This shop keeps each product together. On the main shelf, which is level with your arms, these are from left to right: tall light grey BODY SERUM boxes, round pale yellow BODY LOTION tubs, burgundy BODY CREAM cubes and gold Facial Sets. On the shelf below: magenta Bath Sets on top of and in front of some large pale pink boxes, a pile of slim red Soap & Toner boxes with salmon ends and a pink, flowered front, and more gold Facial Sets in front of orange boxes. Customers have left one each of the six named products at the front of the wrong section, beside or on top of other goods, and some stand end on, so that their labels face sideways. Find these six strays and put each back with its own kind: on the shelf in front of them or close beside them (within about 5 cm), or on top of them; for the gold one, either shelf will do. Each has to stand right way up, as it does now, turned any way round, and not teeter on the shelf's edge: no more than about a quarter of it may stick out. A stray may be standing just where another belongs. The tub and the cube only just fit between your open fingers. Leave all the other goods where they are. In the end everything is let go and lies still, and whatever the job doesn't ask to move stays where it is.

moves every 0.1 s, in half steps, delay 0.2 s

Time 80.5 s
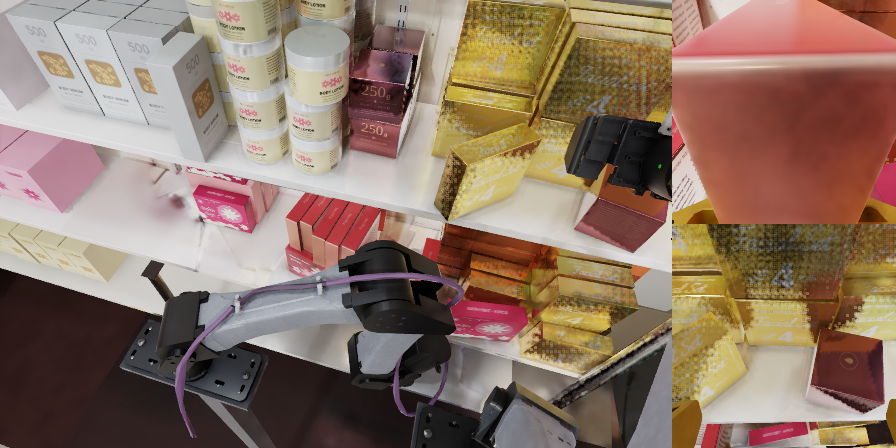C552 R585577334526553581595498470093 L546691348533522592594494467033

L460592540507480511490
L458590541505482513490
L458580531504488516490
L453578528502490518490
L452574524502490518490
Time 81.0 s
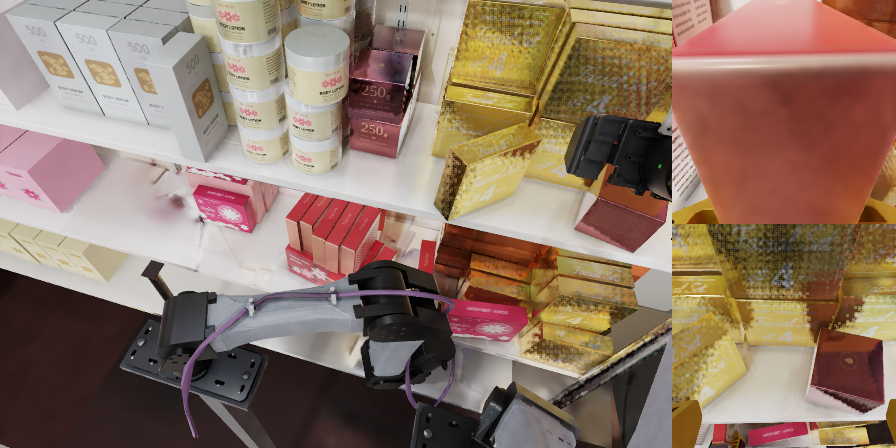C552 R585577334526553581595498470093 L549702357524517596597491477033

L456574523502490516490
L452566514500492518490
L449566502498496519490
L449568494499498521490
L451568491496498519490
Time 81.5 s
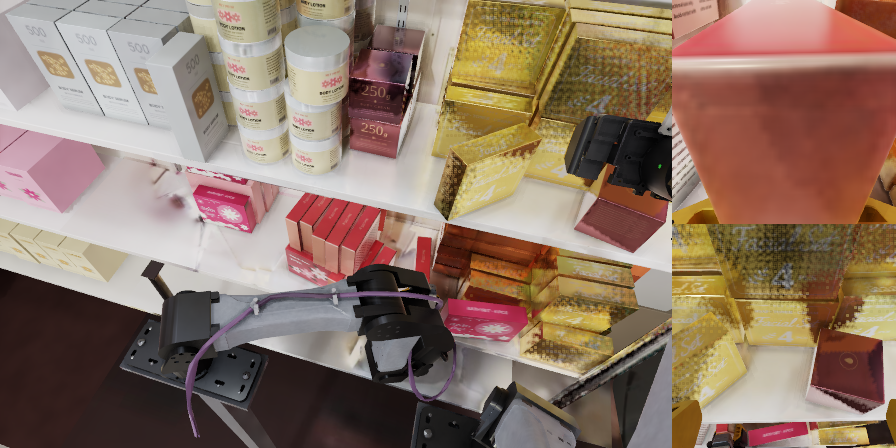C552 R585577334526553581595498470093 L550706362520514597598491481033

L449568492496498519490
L449566492496498519490
L451568491496498519490
L447572492496498519490
L446574490496498519490
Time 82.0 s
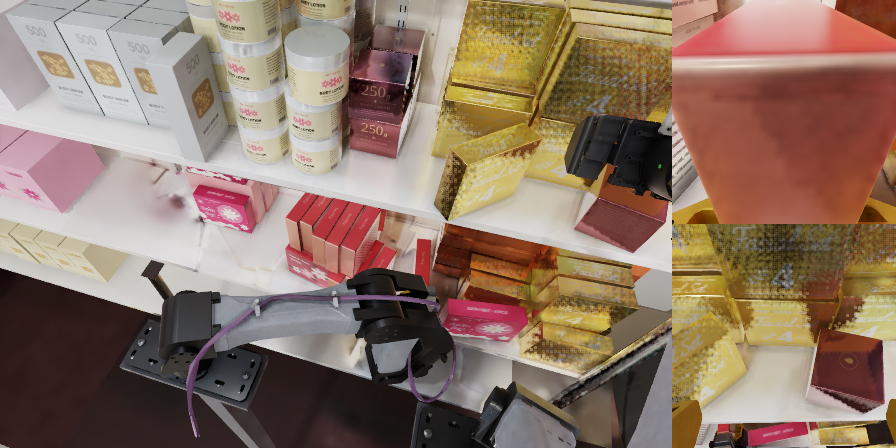C552 R585577334526553581595498470093 L550709362520514597598491481033

L446570490496498519490
L447562492496498519490
L447556492496498519490
L449552492496498519490
L449552492496498519490
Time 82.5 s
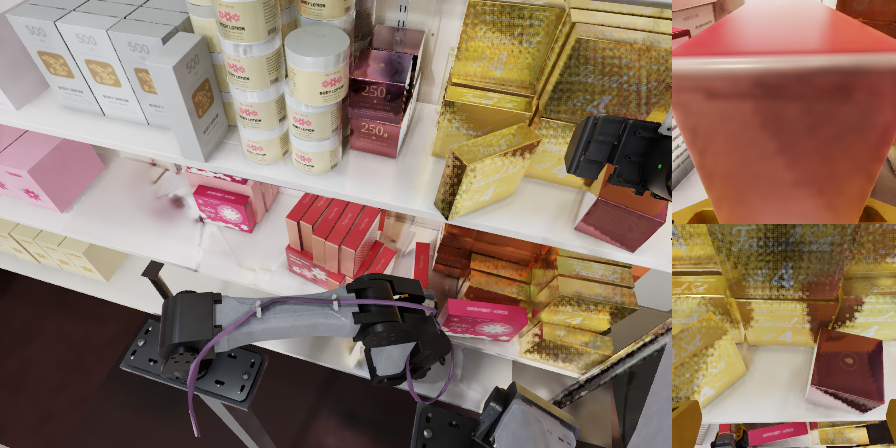C552 R585577334526553581595498470093 L550712362520514597598491481033

L449552492496498519490
L453548493498498517490
L464534494497498513490
L479516497500498508490
L487508499499500506490
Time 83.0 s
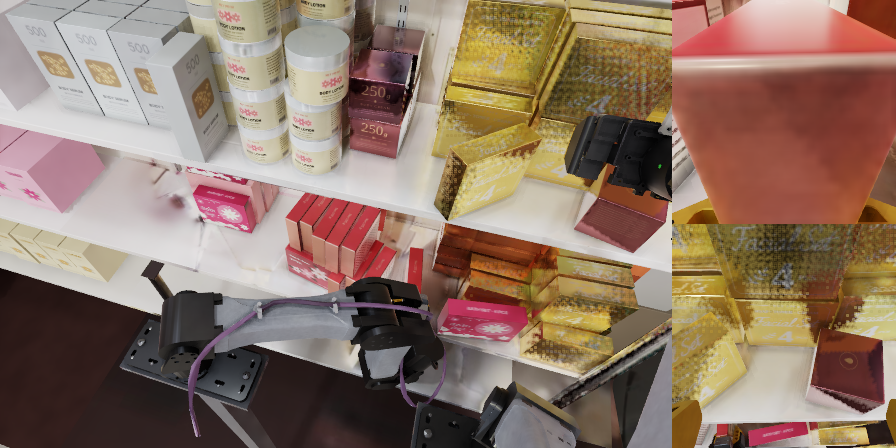C552 R585577334526553581595498470093 L545717361519516597598496482033

L487508499499500506490
L489508498
L491508498
L492508500
L492508500
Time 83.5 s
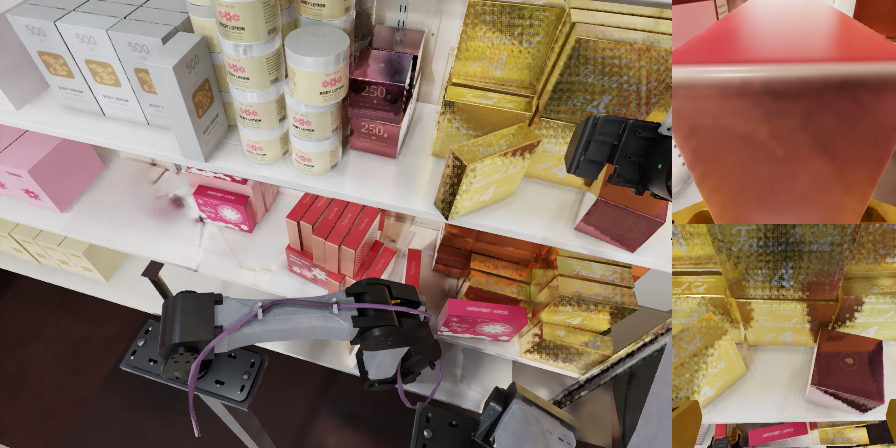C552 R585577334526553581595498470093 L545717361518516597598497482033

L498502500499500504523
L502496501499500504523
L503492485499500504518
L510484473
L515476461500502492500
L524468455501502487500
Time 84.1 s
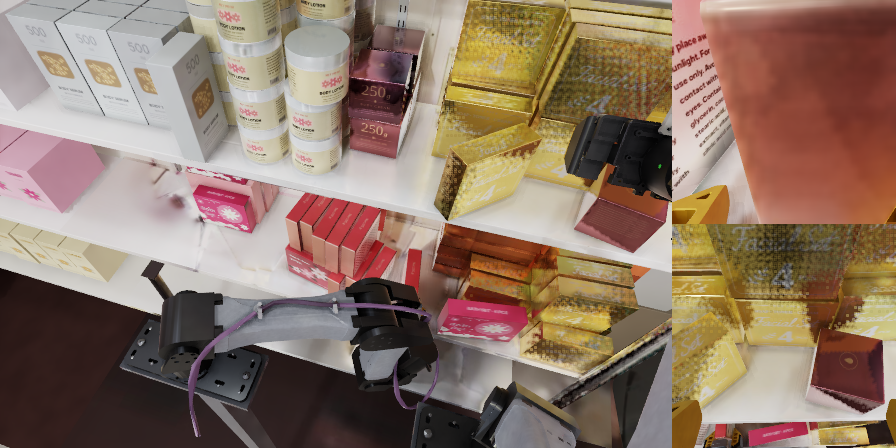C552 R585577334526553581595498470093 L540719360515518597598505483054

L532460453500502484500
L539454458500500482500
L544440469495504481500
L550426478491506480500
L549410482483510481500
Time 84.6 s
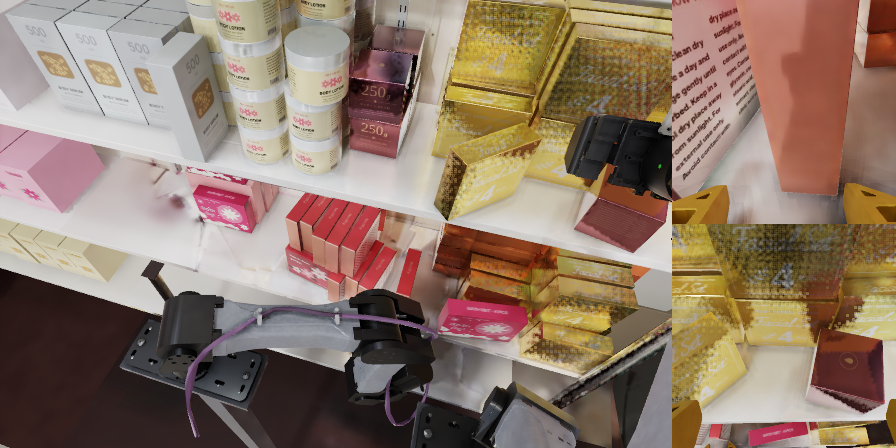C552 R585577334526553581595498470093 L535720351516520597598511482054

L553402481477514483500
L557396472472522486500
L561398463468528487500
L565404460468538493500
L570412459470544495500
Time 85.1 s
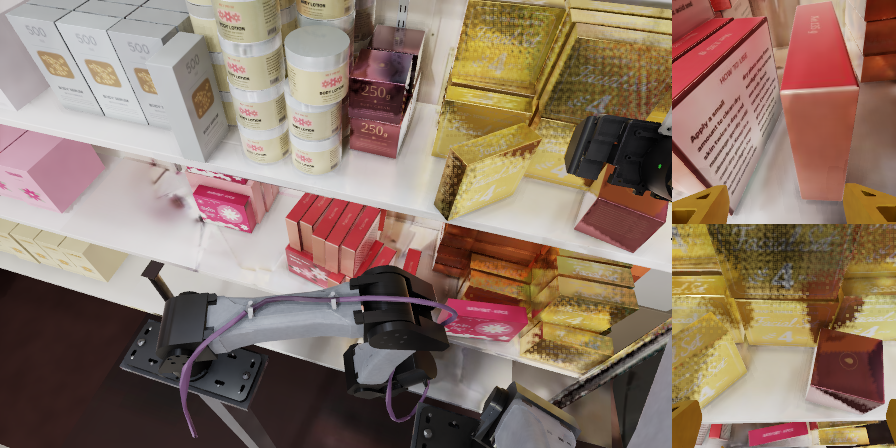C552 R585577334526553581595498470093 L532706349519531593596513476054

L576424464475552498500
L581432468479558499500
L588438473483562496500
L593434478486562491500
L601432482489564486500
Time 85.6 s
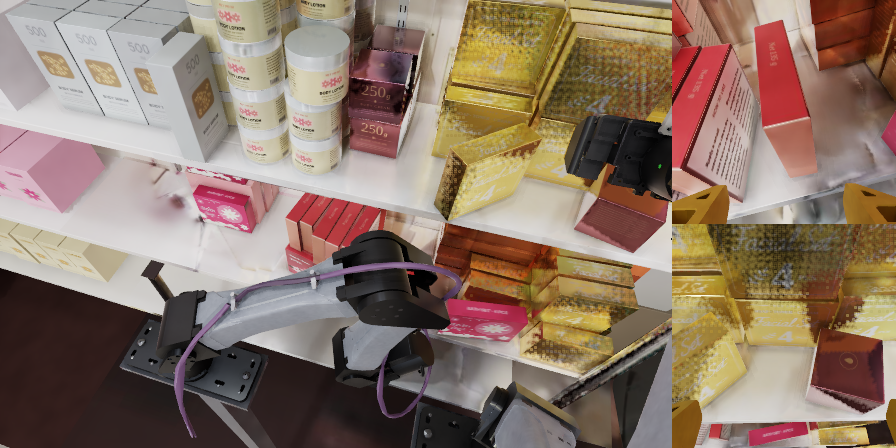C552 R585577334526553581595498470093 L534697343535548580585519451054

L606430481490566484500
L609432482490568482500
L607432483489570480500
L606432481491570480500
L604432479493572477500
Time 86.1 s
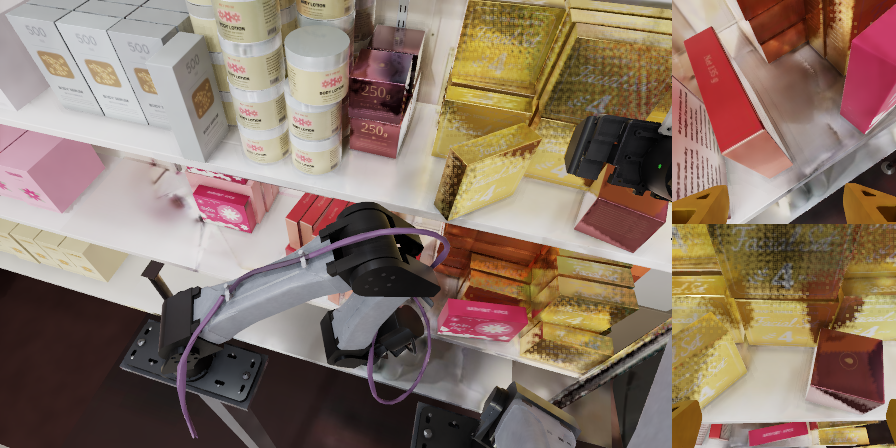C552 R585577334526553581595498470093 L539696343553560561564519425054

L604432477493574477500
L602432478493574477500
L601432482492572475500
L599434483493572477500
L589438485493568477500
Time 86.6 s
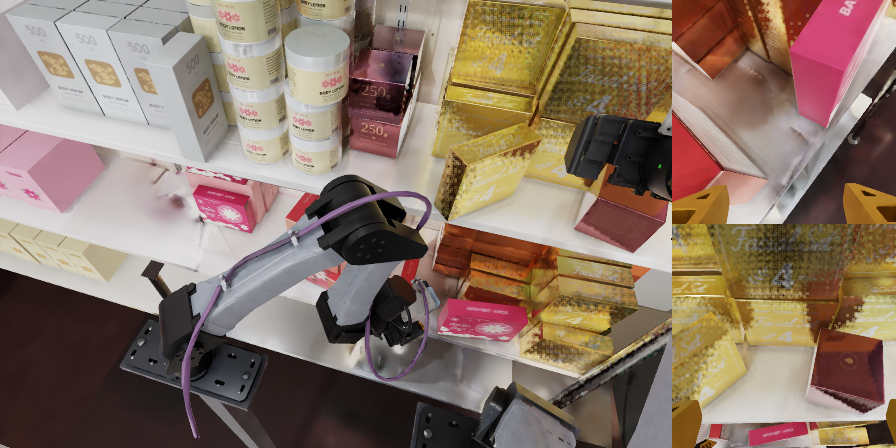C552 R585577334526553581595498470093 L545697343567566535535513407054

L579440485491566480500
L570438492491558481500
L565438495490550484500
L561436496492542483500
L557436499492536483500
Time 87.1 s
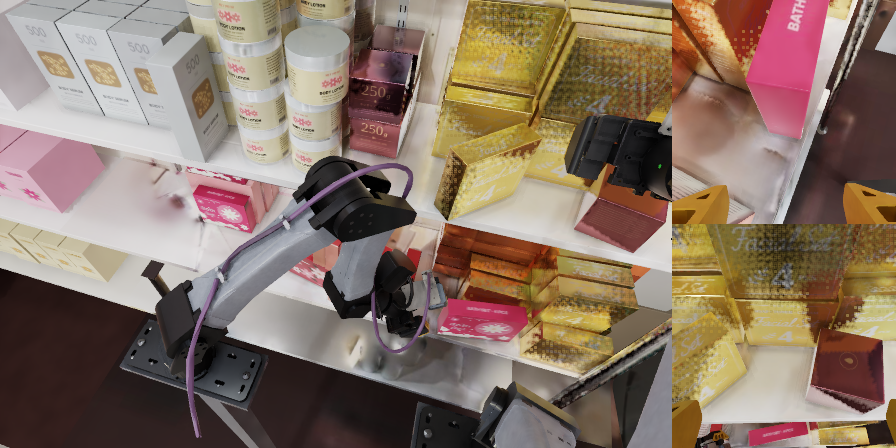C552 R585577334526553581595498470093 L549699343572569510508505400054

L554436504492534483500
L553436508492530483500
L551436506494524483500
L548436501496518482500
L547436497497516480500
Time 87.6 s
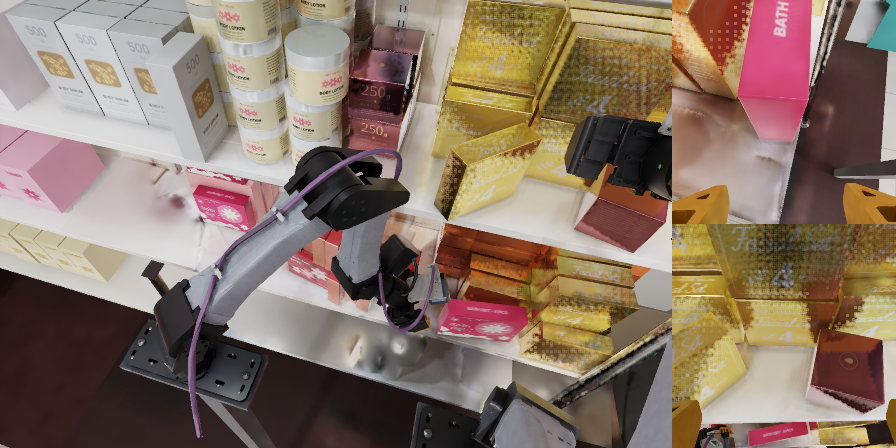C552 R585577334526553581595498470093 L551699345571571497496500400054

L549436497497514480500
L549436499497512480500
L549436501497512480500
L548438503499510480500
L540448503502508481500
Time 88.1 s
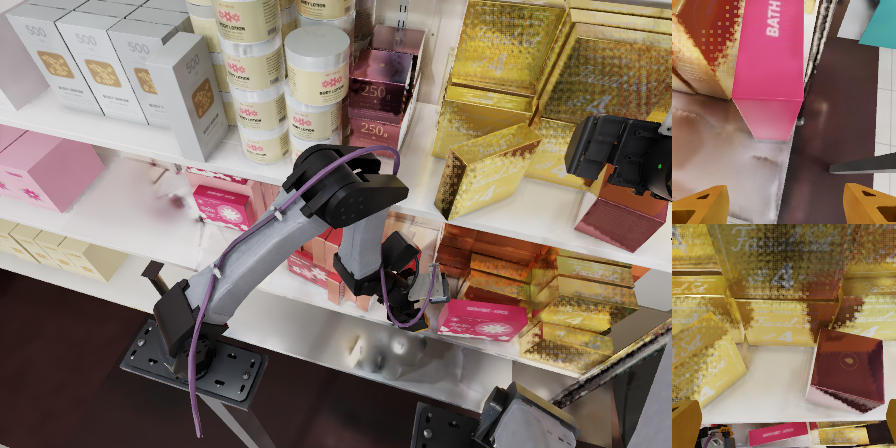C552 R585577334526553581595498470093 L551698344571570493493498400054

L522470499501506487500
L509490496501502494500
L503498497
hold
hold
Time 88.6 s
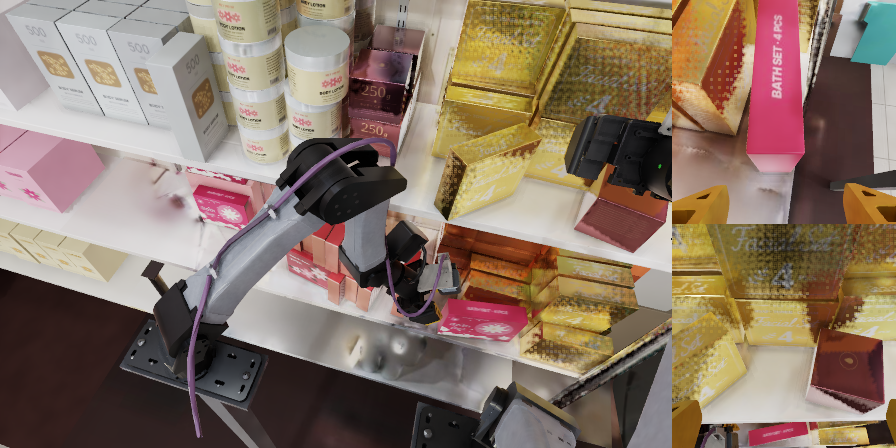C552 R585577334526553581595498470093 L556691345575565491489499401054

L499504502
L496506501
L494508499
L493508497
L493508497
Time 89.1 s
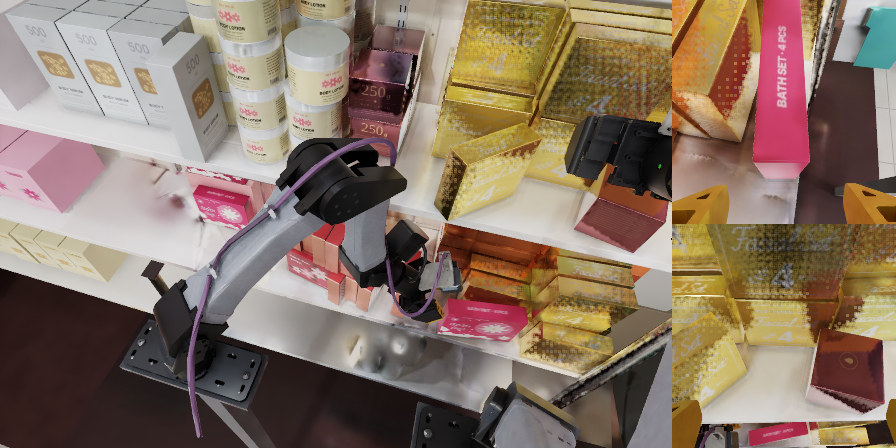C552 R585577334526553581595498470093 L557690345577563492489500401054

L493510497
L493510497
L493508497
L494508499
L496506501
L496506501
L498506500
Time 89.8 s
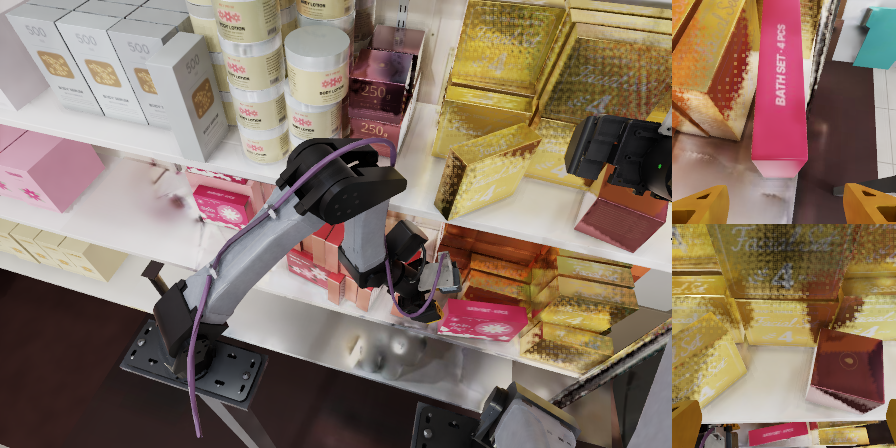C552 R585577334526553581595498470093 L557690345577564492490500401054

L515522494500502502512
L530536487504504501512
L548550486502502501506
L554554487
L550546494
L533530502
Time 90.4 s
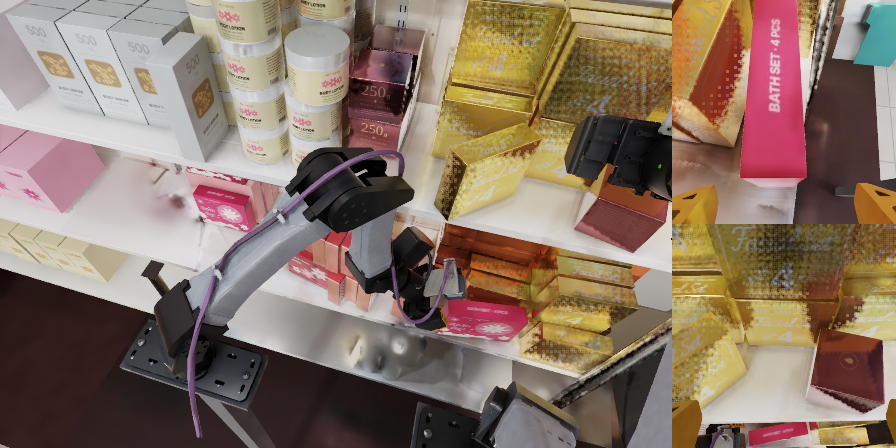C552 R585577334526553581595498470093 L562696343576564491488501401066

L524526505
L521528501
L522532499
L519534493
L515532492499500506500
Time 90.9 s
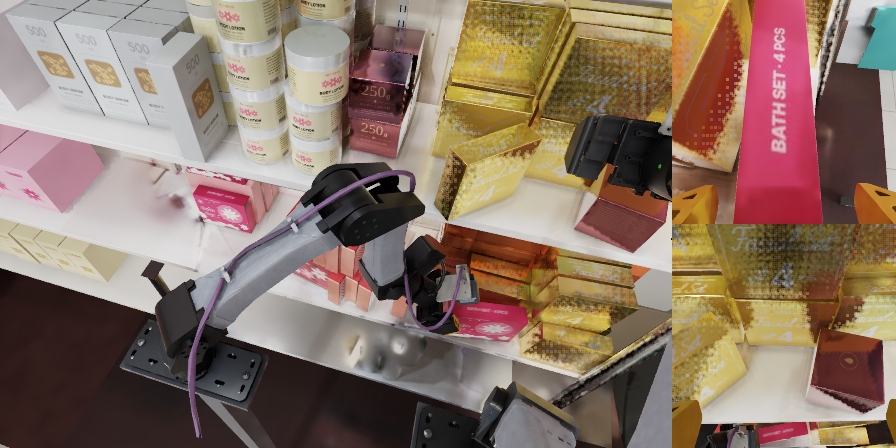C552 R585577334526553581595498470093 L569699344578563493489502401066

L511532495499500506500
L511530495499500506500
L511532495497500507500
L507530494497500507500
L503526493497500507500
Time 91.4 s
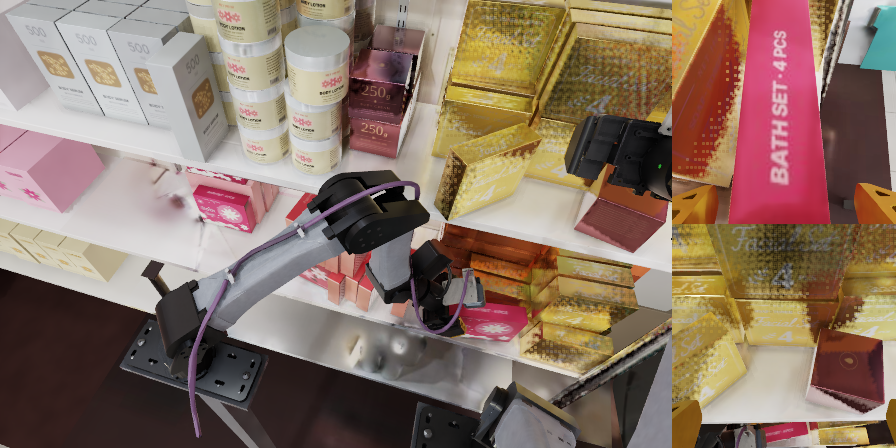C552 R585577334526553581595498470093 L572702344578563493489503401066

L499522494497500507500
L499520494497500505500
L499520494
L499520496
L499516494
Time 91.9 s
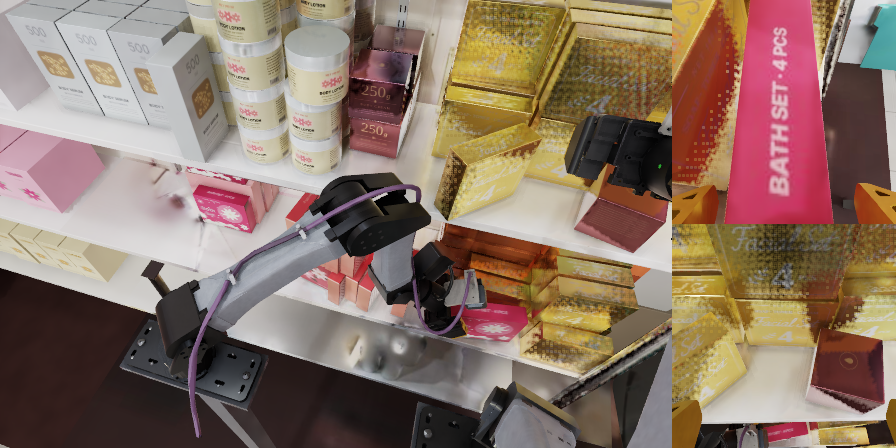C552 R585577334526553581595498470093 L572703344577563493489503401066

L499510496
hold
hold
hold
hold
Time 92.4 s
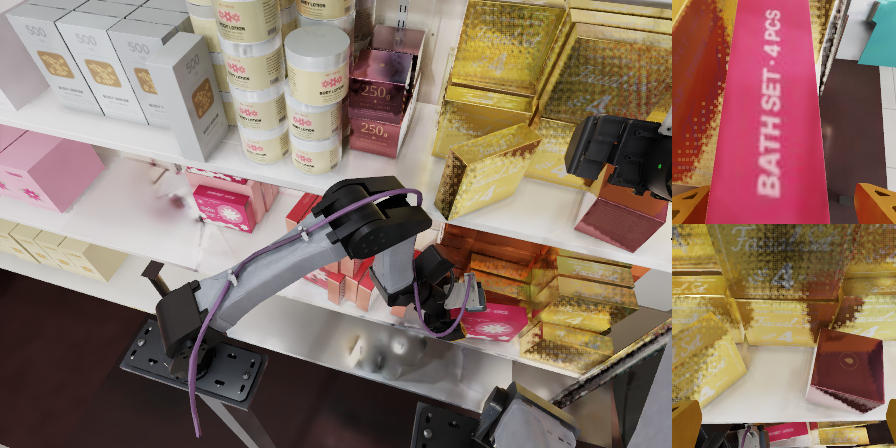C552 R585577334526553581595498470093 L572705343576564492489501401066

hold
L499500504500500500460
L499500506500500500460
L499476506500500500472
L499452502500502500482
L499454502500502500482
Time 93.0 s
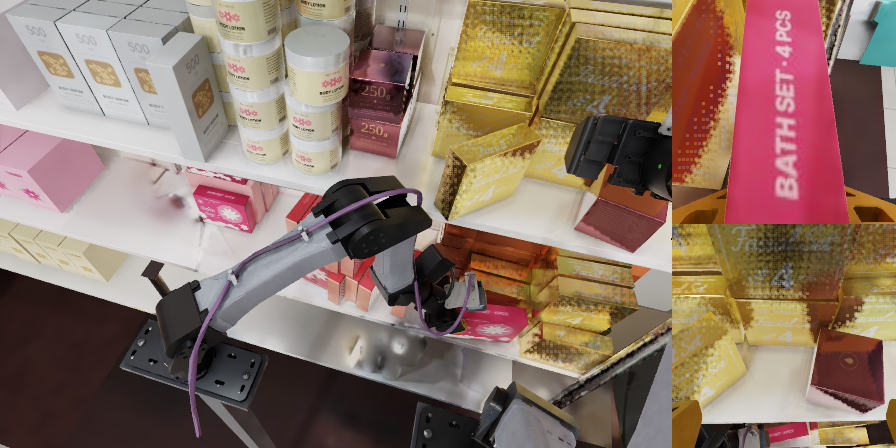C552 R585577334526553581595498470093 L572705343576564493489502401037

L498456500500502500482
L505456503
L507456504
L508456506
L506456507
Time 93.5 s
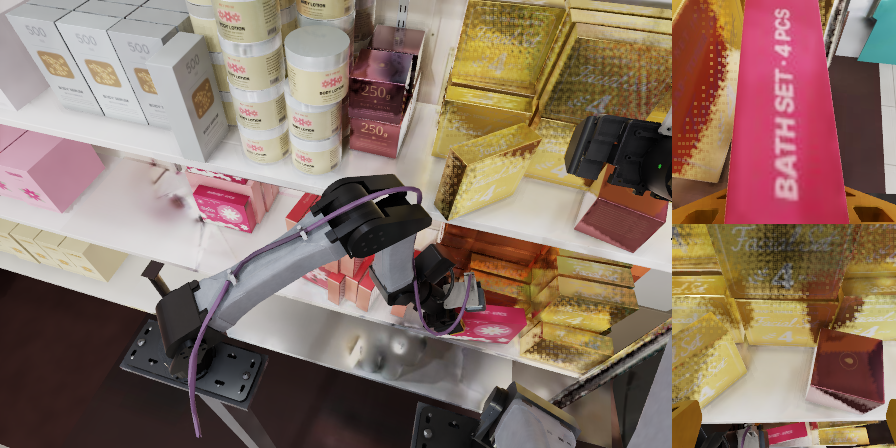C552 R585577334526553581595498470093 L571705343575566492489501401037

L510458506
L516462506503502493490
L522466507504502491490
L523468509505502488490
L520472508505502488490
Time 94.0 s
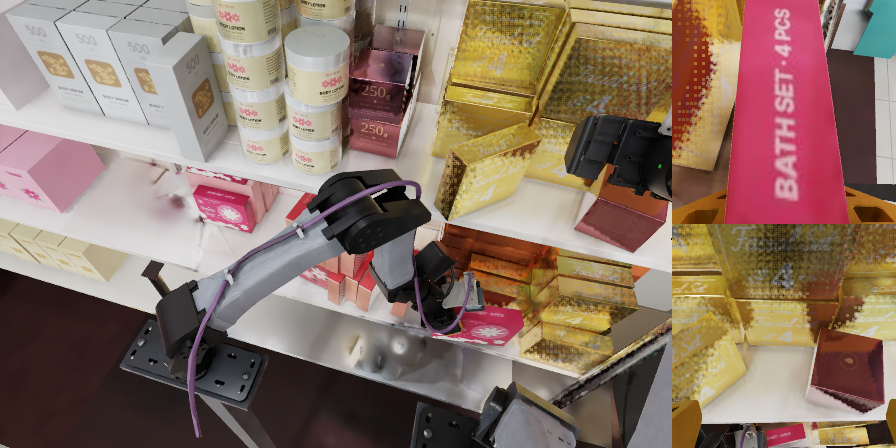C552 R585577334526553581595498470093 L569703342572569491489498401037

L518476508505502488490
L515482505504502491490
L513486503502502491490
L511490502503502493490
L508492500
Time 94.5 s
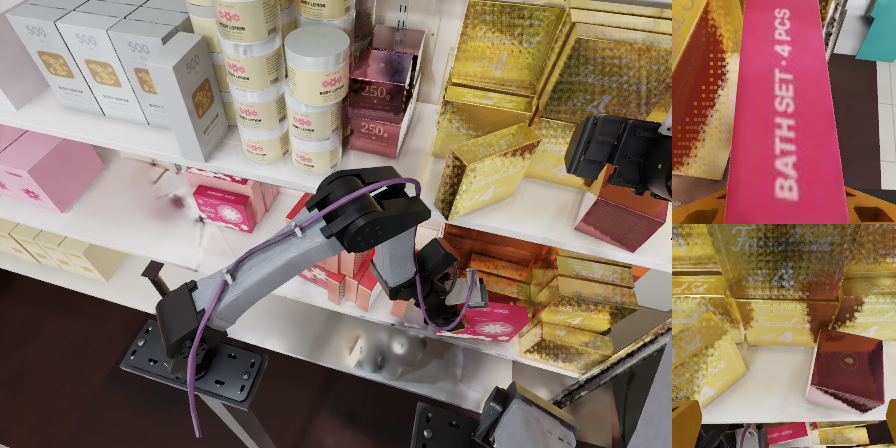C552 R585577334526553581595498470093 L571701343574567492489500401037

L506494501
L504496499
hold
hold
hold
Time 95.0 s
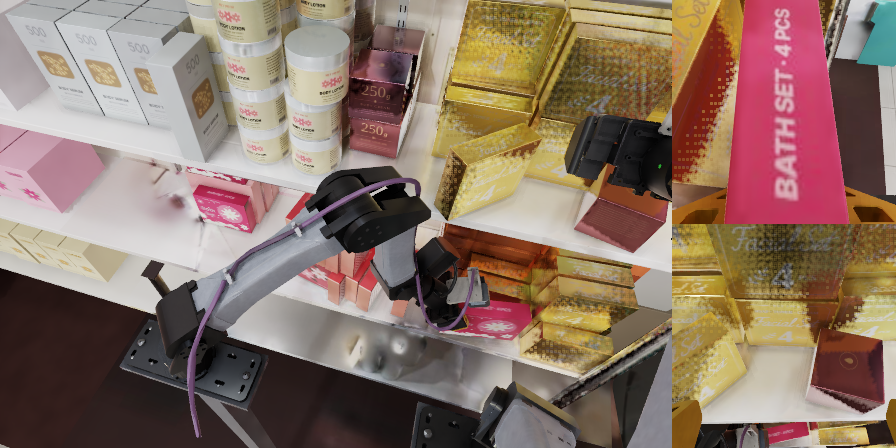C552 R585577334526553581595498470093 L572700343575565492488501401037

L486496493
L474490484
L466488469499490502490
L468490458499482502490
L468484452499466502490
L467480448501456504490
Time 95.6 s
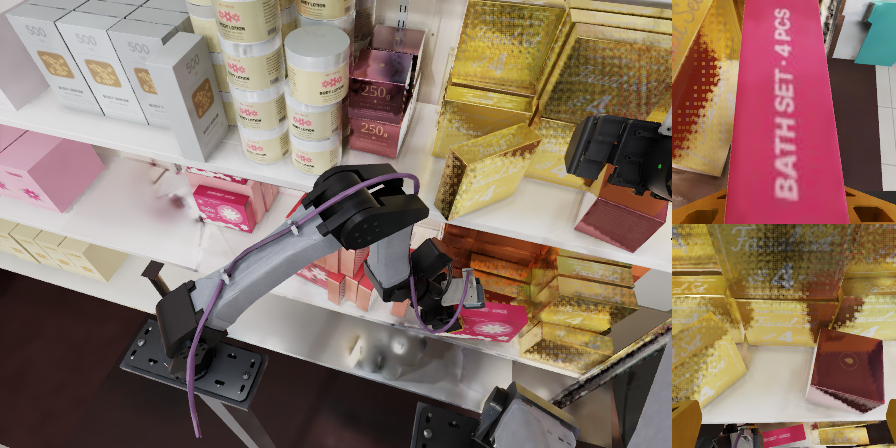C552 R585577334526553581595498470093 L567697340575565492490501401037

L459466458499444504490
L458452477500436502490
L450438497500428502490
L445432509502424500490
L436432515500422502490
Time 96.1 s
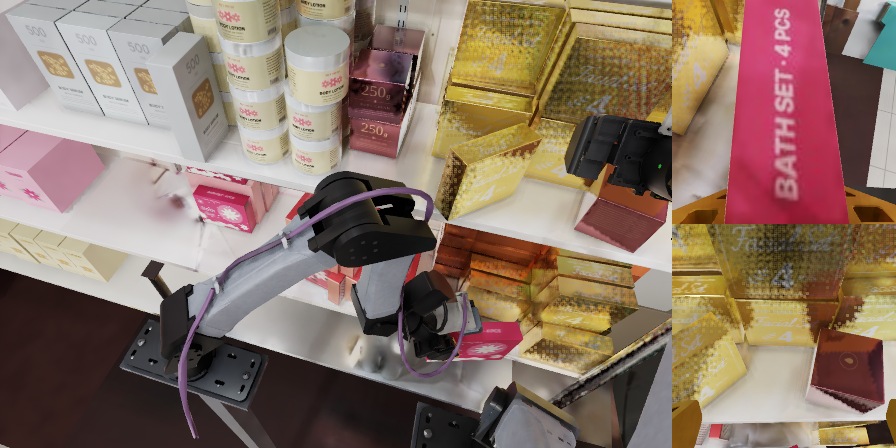C552 R585577334526553581595498470093 L559691325572569507510499401037

L426438518499422504490
L412446519498422509490
L398456520497422513490
L384466521498422517490
L376474523499422521490
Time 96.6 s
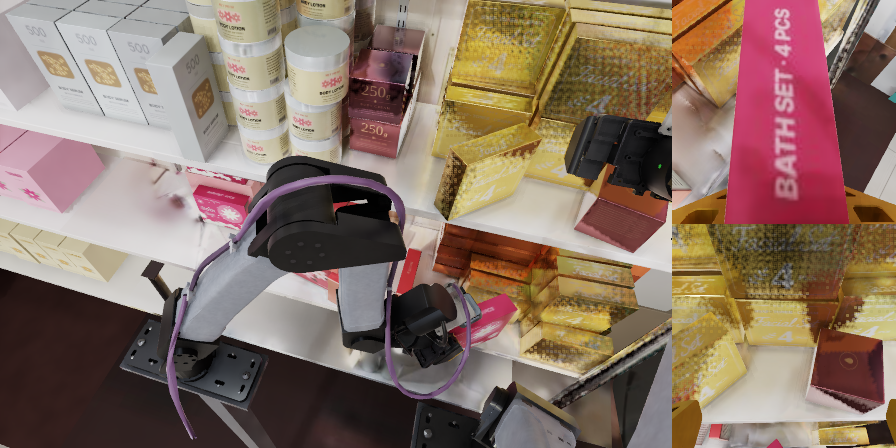C552 R585577334526553581595498470093 L552672321569567529544494410037

L368482525499422523490
L362486527500422525490
L355494530503422528490
L347500532505422530490
L344506535508424533490
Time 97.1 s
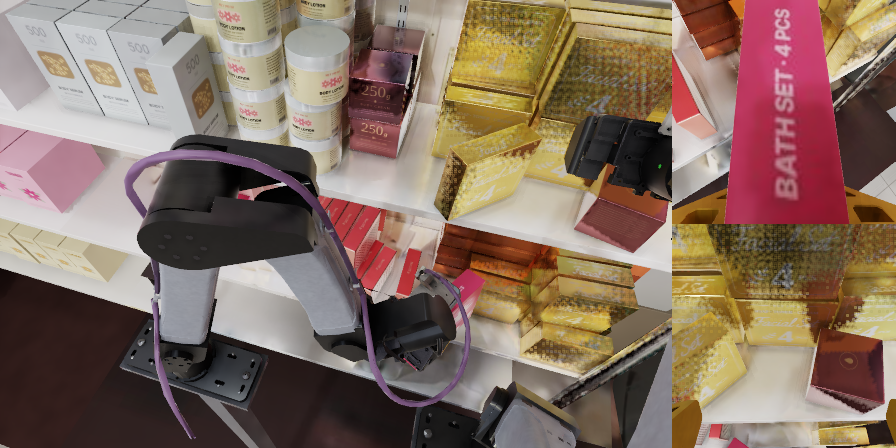C552 R585577334526553581595498470093 L539659318555571543572486432037

L340506538510424535490
L343502541512426534490
L348496542514428534490
L355490547518430533490
L362488549520432534490
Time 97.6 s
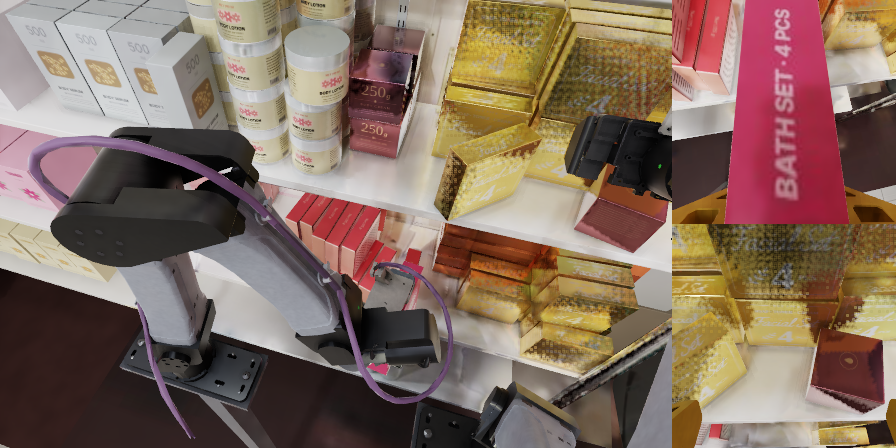C552 R585577334526553581595498470093 L520659318530580551593489464037

L364490557523434536490
L363492565525434537490
L360498576528438539490
L357504581528440541490
L357516581529450543490
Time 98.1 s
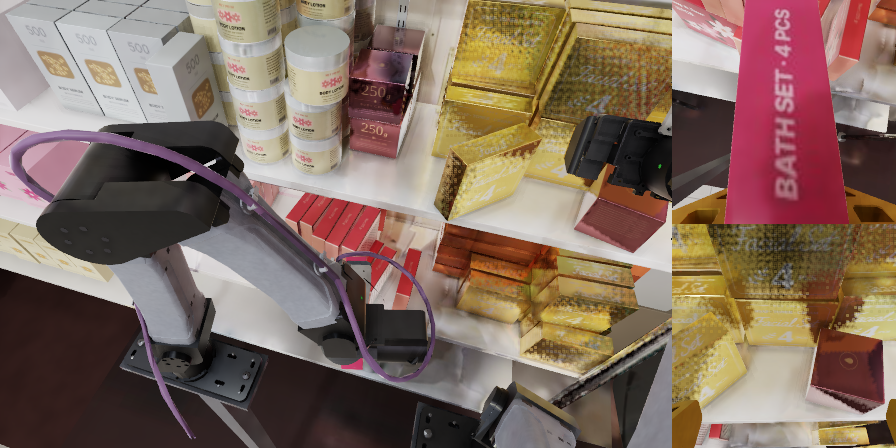C552 R585577334526553581595498470093 L506659323506584554600492502037

L350526579530458546490
L366522559526474549490
L387512543525484545490
L394512548526486541490
L378524558526480541490
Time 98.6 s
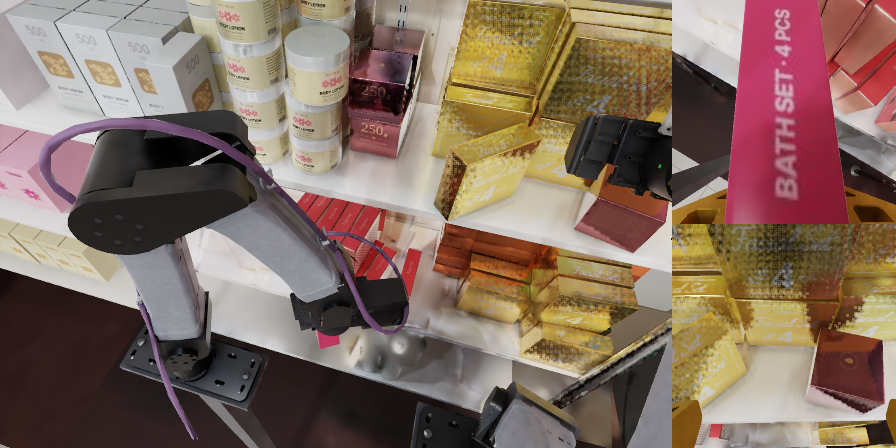C552 R585577334526553581595498470093 L494663332488583554596496528037

L361532564525478545490
L357534563524480548490
L366532559523484546490
L370532558521486544490
L389520543519492545490
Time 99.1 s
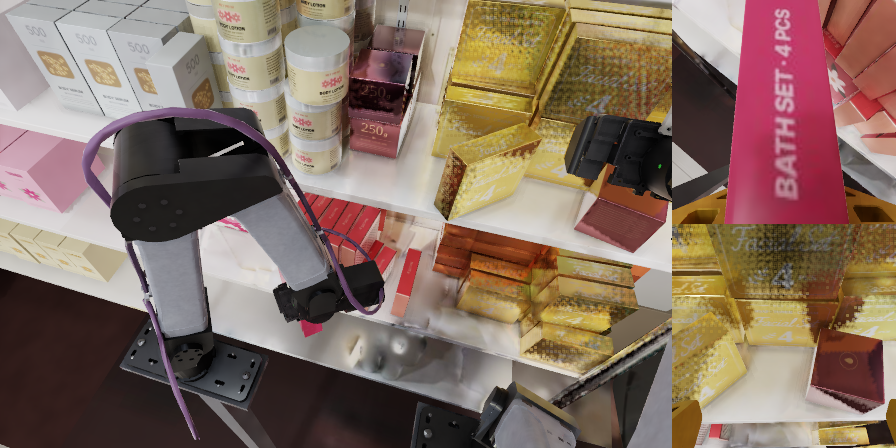C552 R585577334526553581595498470093 L482670341478581554590496543037

L386518539517494545490
L382520538515492544490
L369526537513490544490
L358526534510488549490
L363524528507490548490
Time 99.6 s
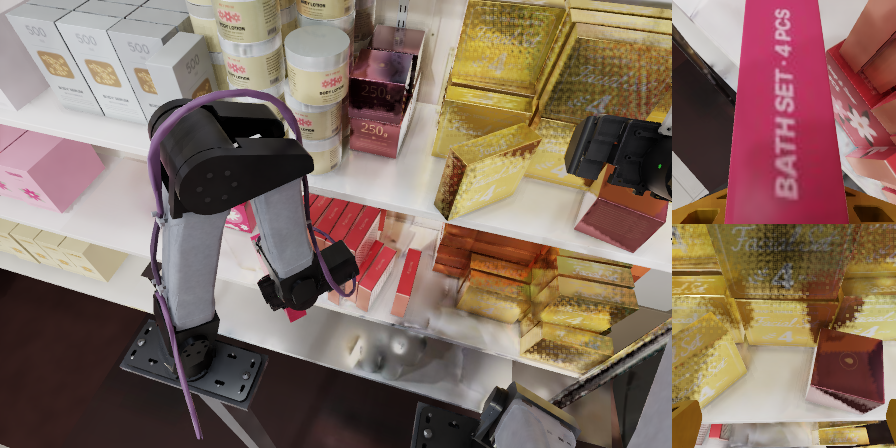C552 R585577334526553581595498470093 L471677351471578555585494552037

L376518523504490544490
L376514521504490542490
L375514517500492541490
L382512505495492540490
L385512501492494537490
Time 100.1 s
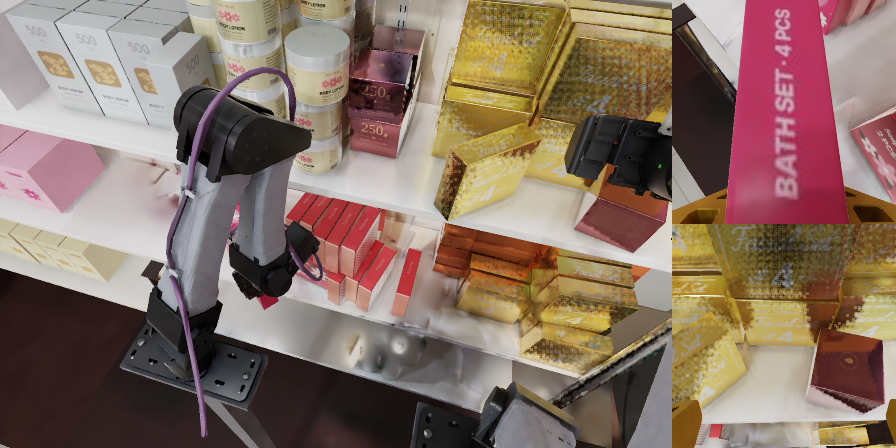C552 R585577334526553581595498470093 L455683361462574556580496560037

L389512500489496531490
L409514489486498528490
L406510485484500526490
L408510487482504521490
L402510493483508516490
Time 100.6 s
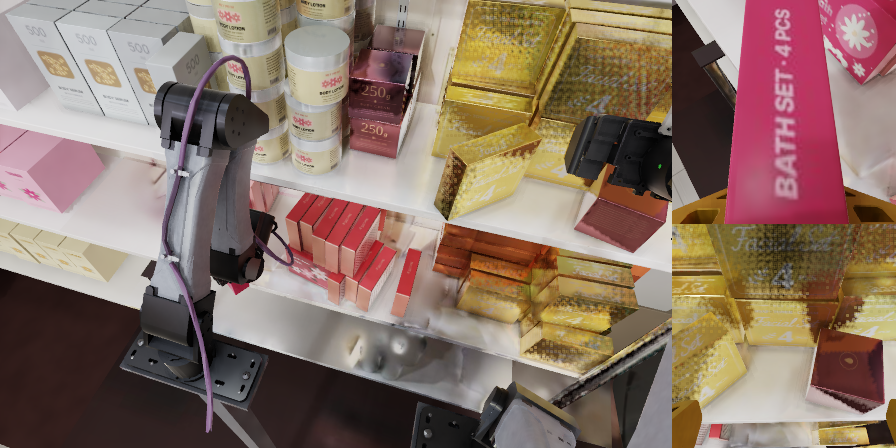C552 R585577334526553581595498470093 L438682369456569557578499563037

L395510492483506514490
L432516481483510514490
L447520494484516510490
L447522511487520507490
L447524512489516505490
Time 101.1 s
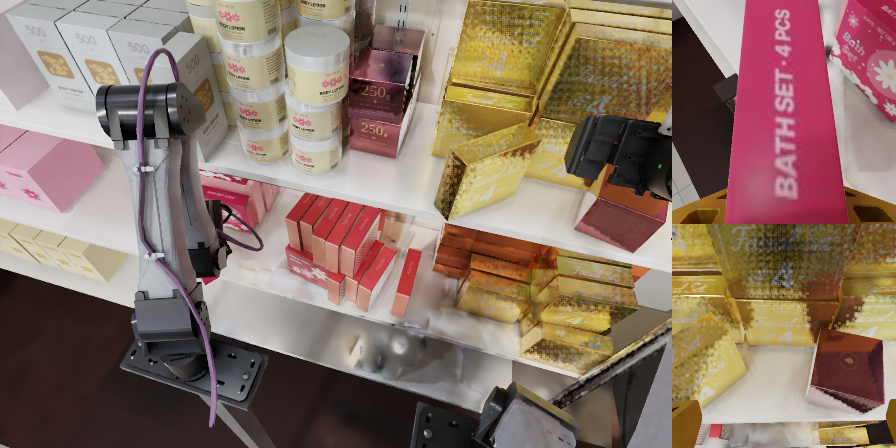C552 R585577334526553581595498470093 L423680373456568558579500561037

L443534520491516506490
L455548527491520504490
L460558532492524502490
L465568535492522502490
L469576534490522502490
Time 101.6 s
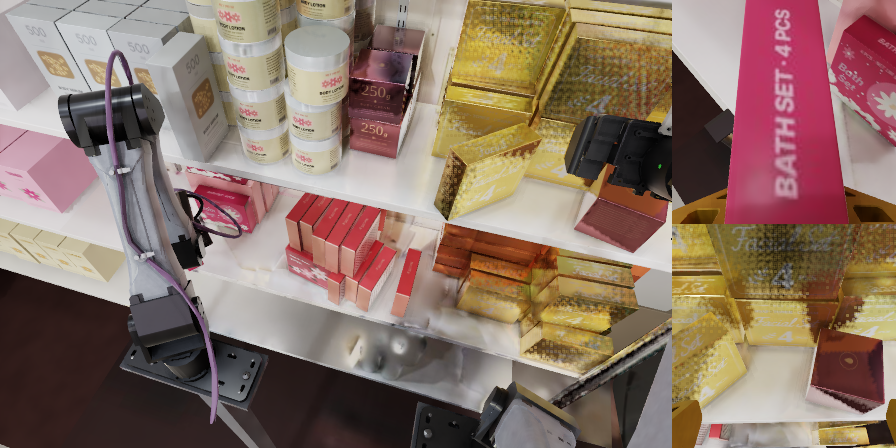C552 R585577334526553581595498470093 L412681384463565566586498551037

L479576525490518500490
L488582526490518500490
L492588518487514499490
L497586503485510497490
L500584498483508498490
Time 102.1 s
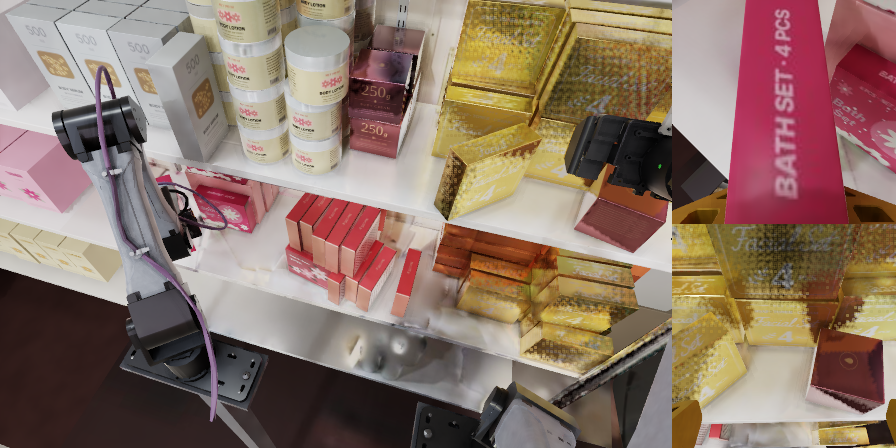C552 R585577334526553581595498470093 L405687398470560574592498539037

L500582492483506498490
L499582494485504497490
L502576481483500496490
L502578467483498496490
L503580460483496496490
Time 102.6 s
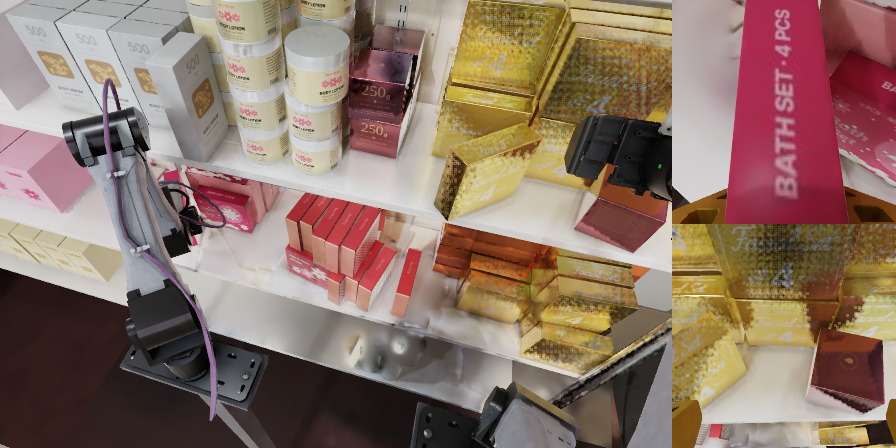C552 R585577334526553581595498470093 L405692405475559577595498532037

L503576460483494496490
L501572463483494498490
L500564467487494499490
L498566467487494499490
L500568465487494499490
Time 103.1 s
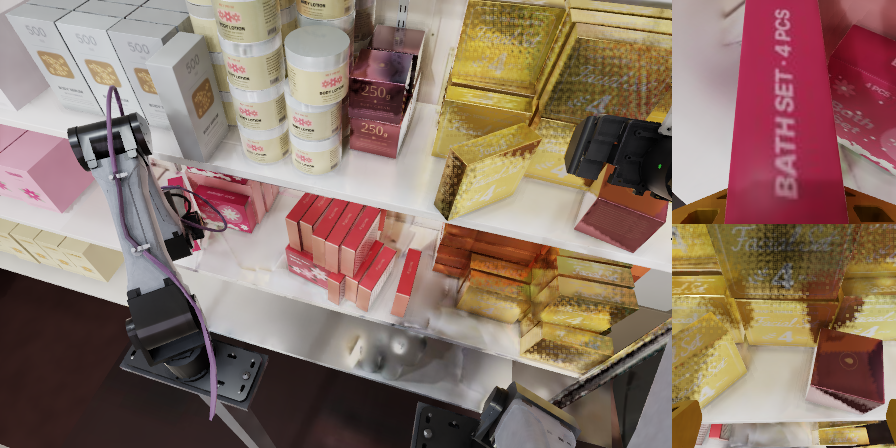C552 R585577334526553581595498470093 L405697404476561576595498532037

L500568465487494499490
L498558467489494498490
L497550470490494500490
L497544470490494500490
L497542470492494500490
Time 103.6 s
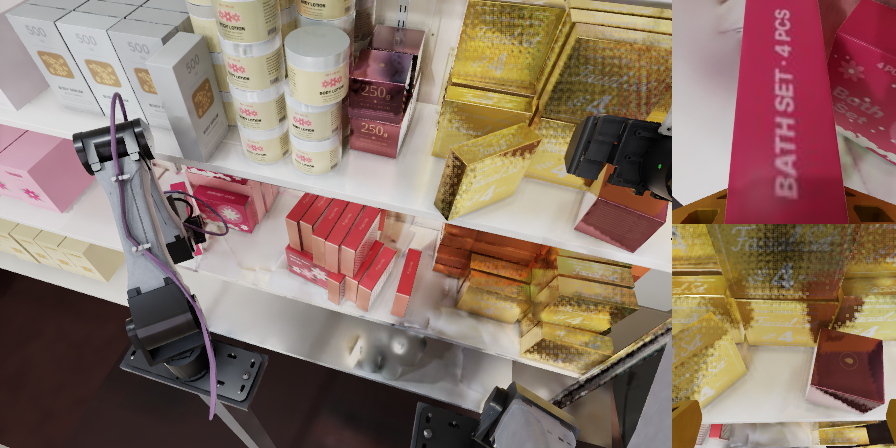C552 R585577334526553581595498470093 L405701403477562574595498532037

L499544469490494500490
L499544469490494500490
L499540469490494500490
L496530476492494500490
L494514485496494501490
L495514487494494499490
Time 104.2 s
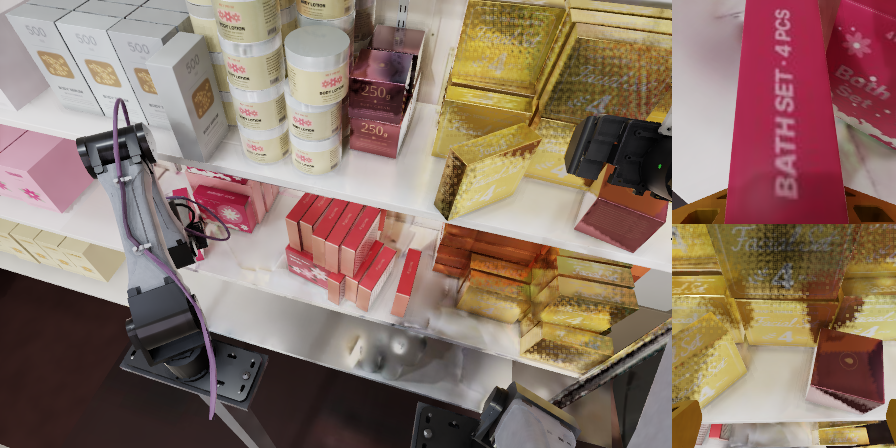C552 R585577334526553581595498470093 L406704402477563574595498532037

L495514487494494499490
L497514486494496499490
L495514487494496499490
L499504494494496499532
L500496500494496499532
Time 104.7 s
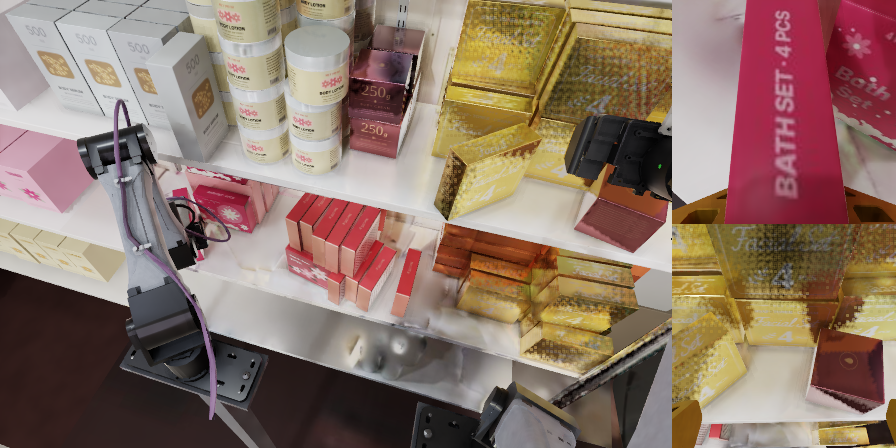C552 R585577334526553581595498470093 L406704402477563574595498532037

R516518506499506496500 L507486488494498499523
R532536513498512490500 L521474476495502495500
R552554520496518484500 L529464466496504493500
R566558526497524480500 L528446473501506496500
R553530524502518481500 L516442498508506498500
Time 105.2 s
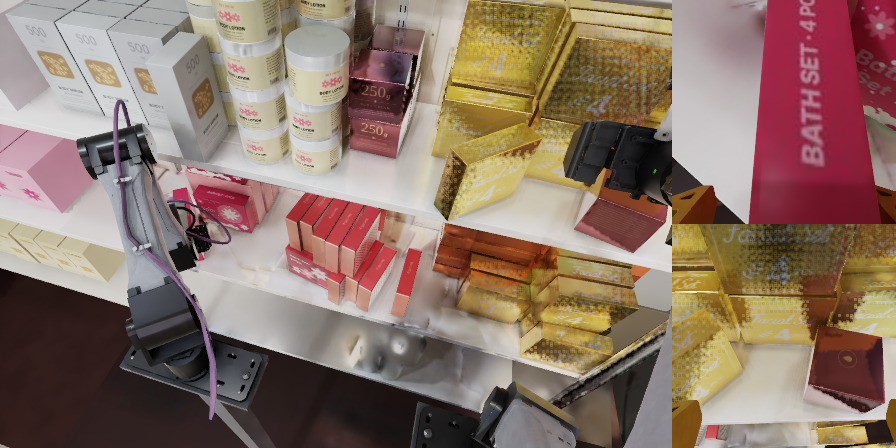C552 R587583334529555578594496467093 L406705395473567569593501536068

R555528526505520476500 L513436503510506500500
R558528527506524474500 L516436496510506500500
R546520520505520476500 L518444496508506498500
R547518518505520478500 L517440494508506498500
R548514513507522478500 L517436494510508498500
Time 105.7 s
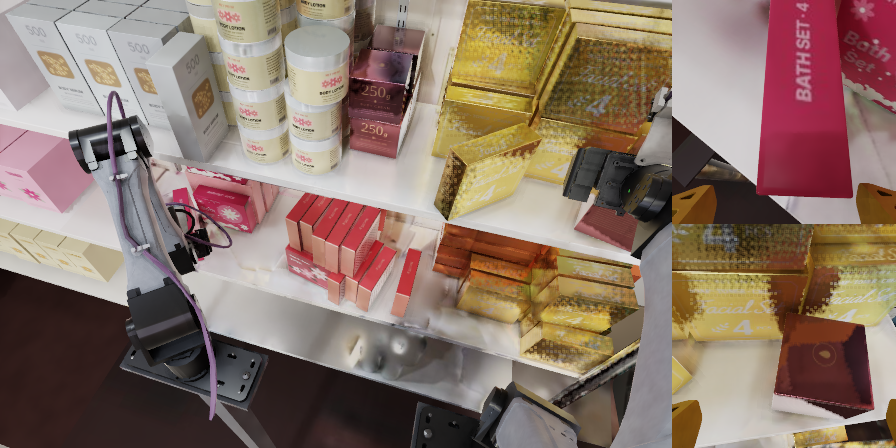C552 R596595339542555572590487458093 L408700389473568568593501536068

R539516509506518480500 L518438496510508498500
R530512513505512485500 L516438500510508498500
R524500515505508488500 L519446504508508498500
R520496516506506490500 L519446504508510498500
R516500515504504493500 L519448504508510498500
